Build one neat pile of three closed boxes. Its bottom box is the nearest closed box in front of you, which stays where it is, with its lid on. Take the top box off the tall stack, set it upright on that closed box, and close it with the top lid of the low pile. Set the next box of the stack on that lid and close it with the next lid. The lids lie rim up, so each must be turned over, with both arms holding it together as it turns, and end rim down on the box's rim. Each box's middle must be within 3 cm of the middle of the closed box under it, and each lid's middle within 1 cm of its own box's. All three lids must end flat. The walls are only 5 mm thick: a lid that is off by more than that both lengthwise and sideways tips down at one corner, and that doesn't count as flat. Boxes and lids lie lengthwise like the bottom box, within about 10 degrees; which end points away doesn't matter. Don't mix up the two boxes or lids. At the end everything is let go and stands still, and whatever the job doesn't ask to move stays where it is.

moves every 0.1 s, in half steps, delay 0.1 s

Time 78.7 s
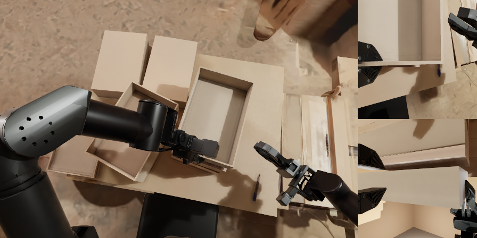C573 R578713287425500566500400500031e629640204 L523709273545588485468500405006e437589272

L495520486
L493520489
L494518496
L498516500
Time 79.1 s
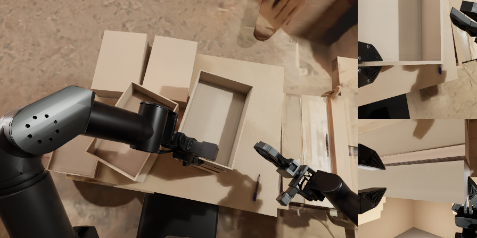C573 R578713287425500566500400500031e629640204 L522712271544588484467499406006e437590272

L498512500
L498506500e494508504
L498502500500500500535e494506502
L498502500500500500535
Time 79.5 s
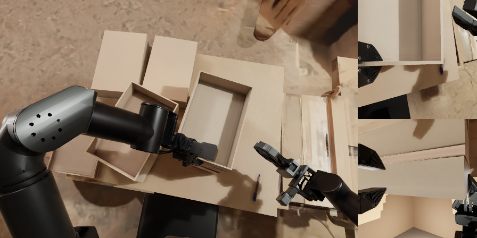C573 R578713287425500566500400500031e629640204 L523713271545588484467500406010e437592273

L494504498500500502528
L492506497498500502512
L492506495
L494504496
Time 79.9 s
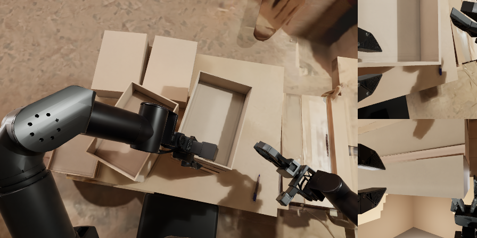C573 R578713287425500566500400500031e629640204 L523713271545588484467500406039e437592273

L498502498
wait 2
L498476500
L498452500
L504418504
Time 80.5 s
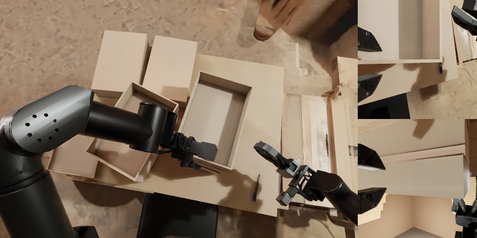C573 R578713287425500566500400500031e629640204 L522711270544588483467498406039e436590272

L506398504
L505406508
L503424508
L502458504
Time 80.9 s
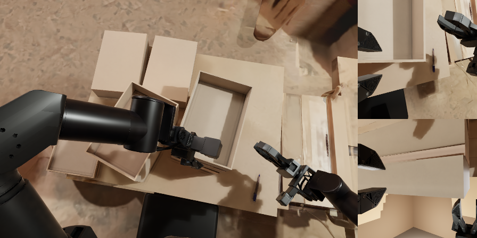C573 R578713287425500566500400500031e629640204 L522694271544588483467498406039e432580266

L504482502
hold
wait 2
L501496512500496500500e498500500
L501492550500482496500e486510503
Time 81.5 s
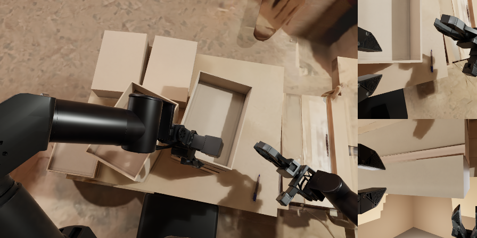C573 R578713287425500566500400500031e629640204 L522691271544588484467499405039e430578264

L495486606499464492500e468524506
L477488653495448488500e453540511
L449494689493434485500e441552510
L407504710489424487500e431562505
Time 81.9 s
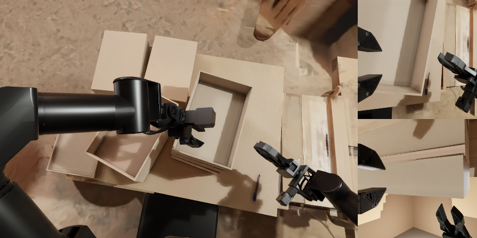C573 R578713287425500566500400500031e629640204 L520688294553585495494498400039e424583265

L361516715485416487500e426568501
L317532704483412487500e422572493
L277550679483412489500e425574485
L252564643481414491500e427570477
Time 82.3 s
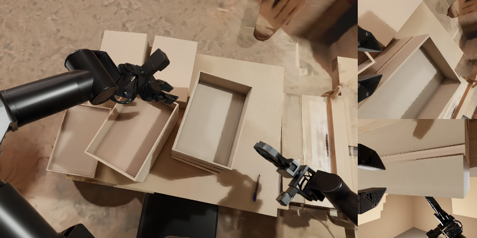C573 R578713287425500566500400500031e629640204 L491691335556581519549486414039e410596264

L242572602480418493500e436566473
L253572565484428493500e442558470
L283564531486440495500e454546471
L331550508488454497500e466534476
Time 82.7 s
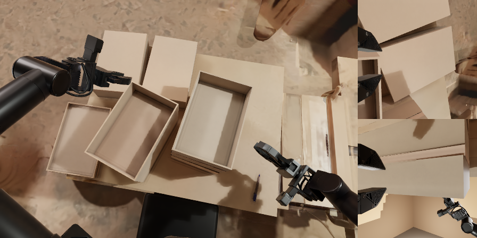C573 R578713287425500566500400500031e629640204 L443703354546581537584474453039e398607260

L396530501494472500500e481522485
L456514501498488500500e492510493
L488506501
hold
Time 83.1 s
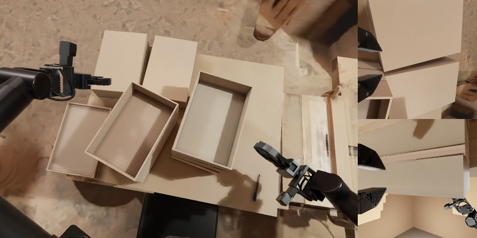C573 R578713287425500566500400500031e629640204 L425708354540582541591471469039e394612257

hold
hold
L491526491494498506500e507504509
L471594460477492518500e526518528
L450672412458488533500e549542549
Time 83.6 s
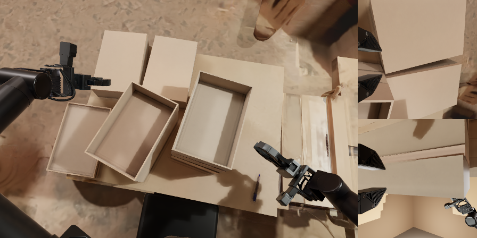C573 R578713287425500566500400500031e629640204 L423712353537584539592473472039e396613258

L435716367445488542500e566566559
L435712345445492546500e572580553
L446672354453496541500e565580539
L467610395468500528500e545560523
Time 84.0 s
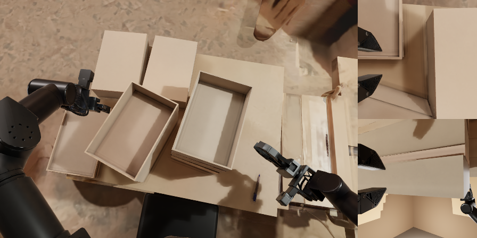C573 R578713287425500566500400500031e629640204 L411749330509599510599492487039e406623267

L483548453487502513500e521528510
L495514490
hold
hold
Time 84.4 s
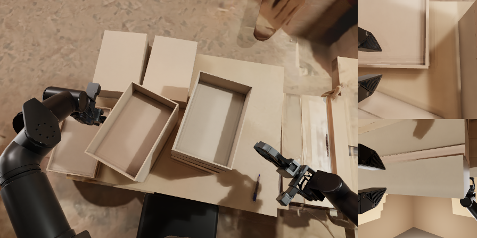C573 R578713287425500566500400500031e629640204 L408759320500600500599500487039e411630270

hold
L506508500500500500488
L512518501500500500488
L510526499498500500491
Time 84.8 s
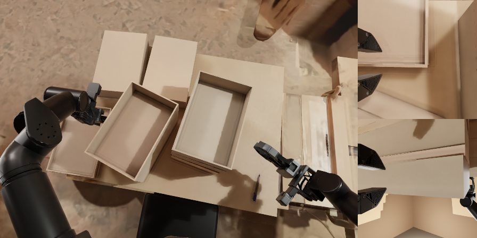C573 R578713287425500566500400500031e629640204 L409760320500600500599500487034e412630270

L506528498
L502526496
L500526496
L500522498
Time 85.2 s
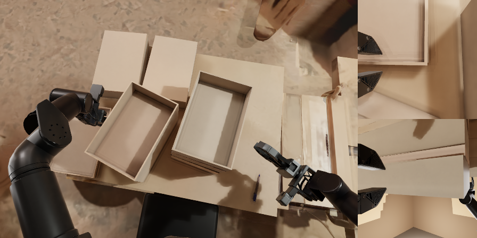C573 R578713287425500566500400500031e629640204 L410765320500600500599500487029e415635271

L500520498
L502510498
L502504500
L500500502500500500471
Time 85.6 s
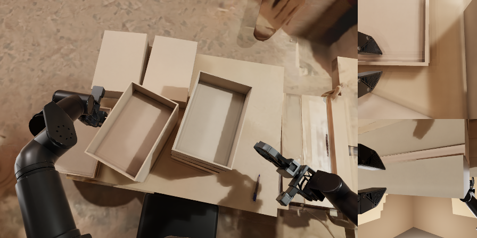C573 R578713287425500566500400500031e629640204 L410767320500600499599500487029e416638271

L500500500500500500471
L500502498500500500480
L500502498500500500495
L500500500500500500495
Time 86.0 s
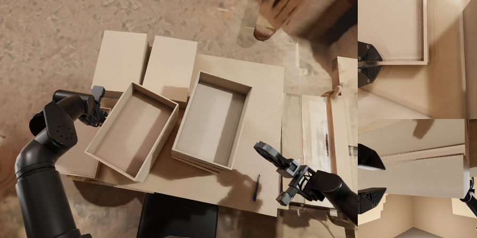C573 R578713287425500566500400500031e629640204 L410767320500600500599500487006e416637271

L500500500500500500495
L498478500
L498456500
L487422511
L477402518
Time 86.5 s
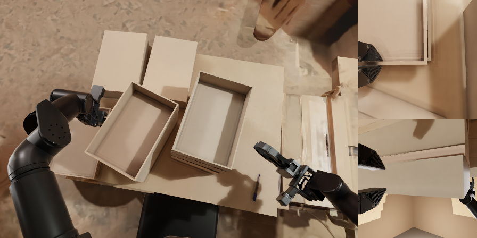C573 R578713287425500566500400500031e629640204 L410761319501600498599499486006e413631270

L472390524504502500495
L474386522504506500495
L485384517504514500495
L495382514502520500495
